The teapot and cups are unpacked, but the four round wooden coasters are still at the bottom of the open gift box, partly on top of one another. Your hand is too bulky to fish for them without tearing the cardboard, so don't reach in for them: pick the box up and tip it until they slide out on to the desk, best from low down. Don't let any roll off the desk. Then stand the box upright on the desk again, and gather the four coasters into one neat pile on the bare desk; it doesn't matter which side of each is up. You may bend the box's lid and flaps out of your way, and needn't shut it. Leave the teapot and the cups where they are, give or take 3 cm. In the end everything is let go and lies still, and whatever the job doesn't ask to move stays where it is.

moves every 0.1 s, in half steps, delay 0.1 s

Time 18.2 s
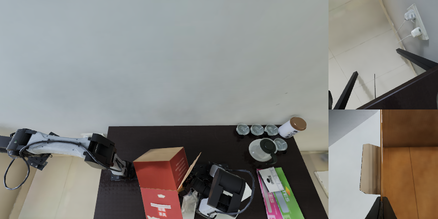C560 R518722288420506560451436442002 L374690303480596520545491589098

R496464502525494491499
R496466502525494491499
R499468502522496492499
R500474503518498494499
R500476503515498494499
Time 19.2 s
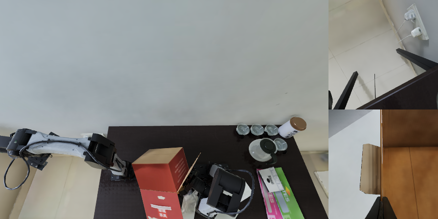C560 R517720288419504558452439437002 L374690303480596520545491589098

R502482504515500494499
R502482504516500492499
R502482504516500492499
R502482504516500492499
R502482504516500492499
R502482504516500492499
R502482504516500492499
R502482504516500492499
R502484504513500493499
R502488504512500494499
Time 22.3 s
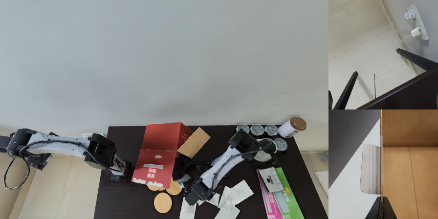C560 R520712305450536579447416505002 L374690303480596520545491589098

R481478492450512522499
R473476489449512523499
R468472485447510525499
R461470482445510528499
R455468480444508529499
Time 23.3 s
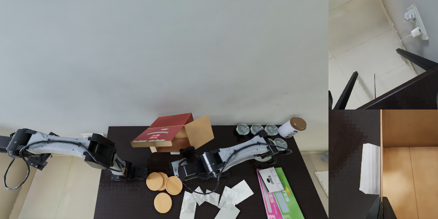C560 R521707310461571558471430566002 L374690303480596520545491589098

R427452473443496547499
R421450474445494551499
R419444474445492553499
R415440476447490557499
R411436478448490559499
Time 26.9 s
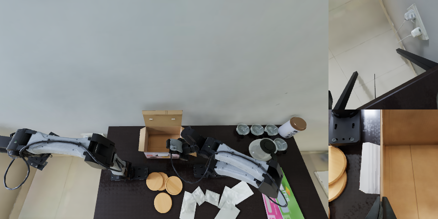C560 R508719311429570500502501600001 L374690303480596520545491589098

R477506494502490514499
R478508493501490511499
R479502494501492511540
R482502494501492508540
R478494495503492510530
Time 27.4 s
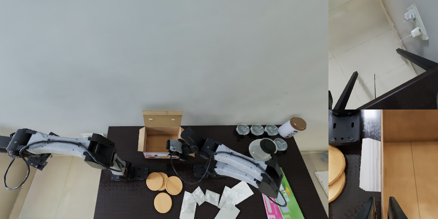C560 R507722311428569500501502600027 L374690303480596520545491589098

R476486499503492512506
R476486499503492512500
R477486500503492512500
R477486500503492512500
R476486499503492512500
R477464497503492512500
R480440497503492512500
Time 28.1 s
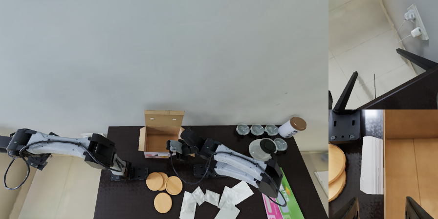C560 R507722311428570499501502600044 L374690303480596520545491589098

R486408499503492512500
R489382501504492514500
R487394487506494502540
R490418471503496490540
R497450449501498476535
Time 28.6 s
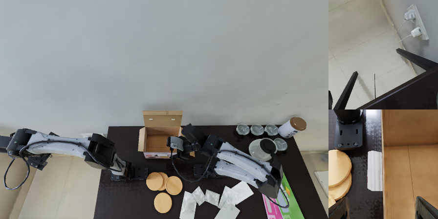C560 R508710310431572499502503600073 L374690303480596520545491589098

R502466440500504467515
R508486438501512463508
R511494435501518463500
R504492462502518478500
R500498464502522481500
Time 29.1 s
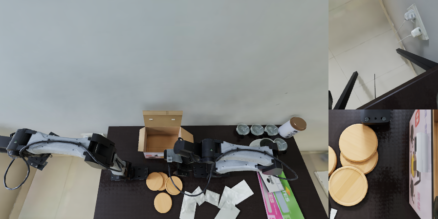C560 R512709294454589497498503600097 L374690303480596520545491589098

R498504458501522480500
R490498451500514487500
R488510447497514488500
R489524446497518485500
R487522446496514486500
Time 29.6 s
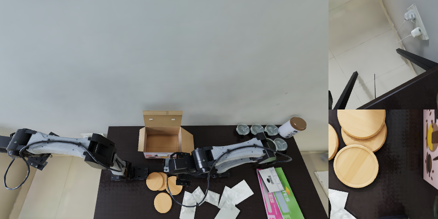C560 R517715287473596503507499600097 L374690303480596520545491589098

R485536445494514485500
R483546451492514484500
R483548451491510485500
R481554457492508491500
R478550457488504498500
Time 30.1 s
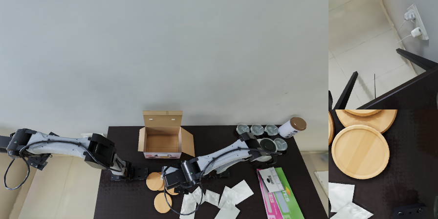C560 R520724281493599507514494599097 L374690303480596520545491589098

R472546458486502504500
R468538460485500506500
R465532460485498509500
R466528463486498512500
R467526464486496512500
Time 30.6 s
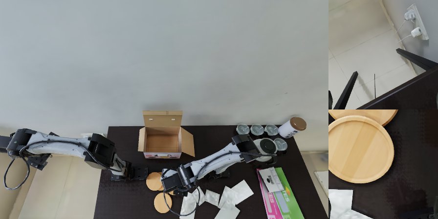C560 R521732279498600508517492598097 L374690303480596520545491589098

R469522465486496512500
R468520467486496512500
R469522468487496510500
R470518466487496510500
R470514466487496510500
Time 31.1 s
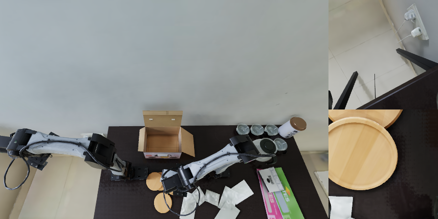C560 R521735279498600508517493598097 L374690303480596520545491589098

R472510468487496510500
R472510468487496510500
R474508469488496508500
R474508469488496508500
R474506469488494508500
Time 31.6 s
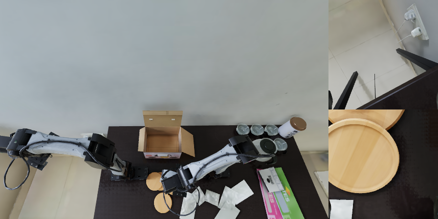C560 R520736279497600507518493598097 L374690303480596520545491589098

R474506469488494508500
R474506469488494508500
R474506469488494508500
R474504469488494508500
R474504469487494510500
R475504473488496508500
R476502476488496508500
R479502478489496507500
R478502480491496508500
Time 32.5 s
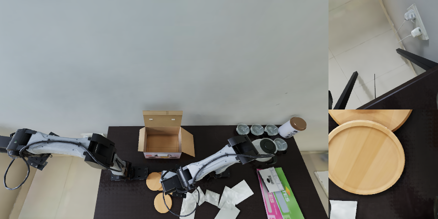C560 R520737278497600506517495598097 L374690303480596520545491589098

R479502481491496508500
R478502480491496508500
R479502481491496508500
R479502481492496507500
R479502481492496507500
R479502481492496507500
R479502481491496508500
R479502481491496508500
R482502484492496507500
R484502485493496505500
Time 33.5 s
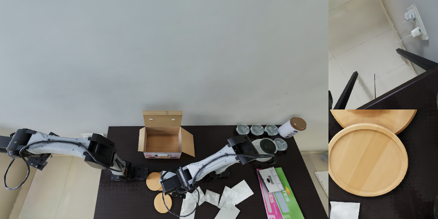C560 R519737277496600505517496598097 L374690303480596520545491589098

R486502486493496505500
R487502487493496505500
R487500487493496505500
R487500487493496505500
R485512478495496506500
R482522468495496506500
R480536467495496506500
R481544472495500506500
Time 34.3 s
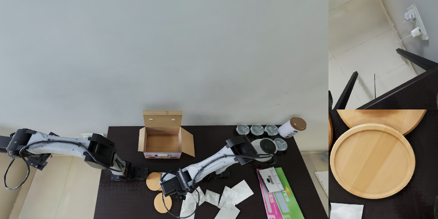C560 R519739275496600504515497599097 L374690303480596520545491589098

R479542481494502508500
R478536483494502511500
R478528483494500511500
R478522483494500511500
R478518485494500508500
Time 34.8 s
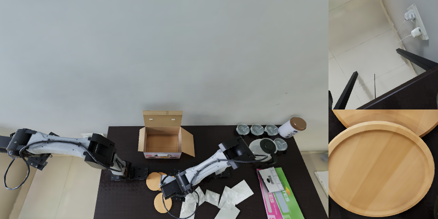C560 R519746274496600504516496599097 L374690303480596520545491589098

R482516488494500508500
R483514489495500506500
R485514490495500506500
R485514490495500506500
R485516490495500506500
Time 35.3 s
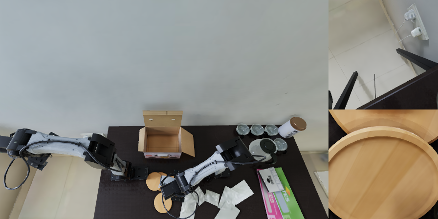C560 R518749273495600504516497599097 L374690303480596520545491589098

R486516492495500506500
R488518493496500505500
R488522493496500505500
R489526494496500505500
R489526494496500505500
R489526494496500505500
R489526494496500505495
R488526493496500505495
R489526494496500505490
R490524497499500504490
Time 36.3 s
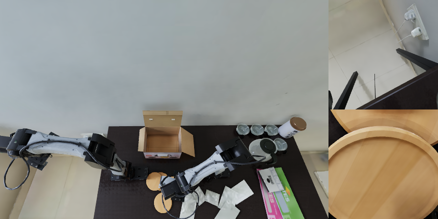C560 R518749273495600502516498599092 L374690303480596520545491589098

R490524500499500504490
R490524500499500504495
R490524500499500504495
R488504496499498504495
R485486496499498504505
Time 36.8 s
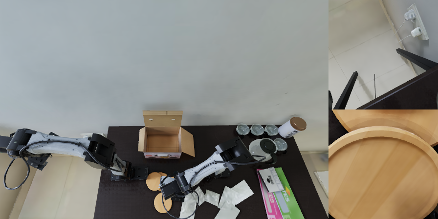C560 R518749273495600502516499599091 L374690303480596520545491589098

R485464496
R482442494
R472428478499494504500
R464424461499490502500
R458442444498488496500
R461466433499486492500
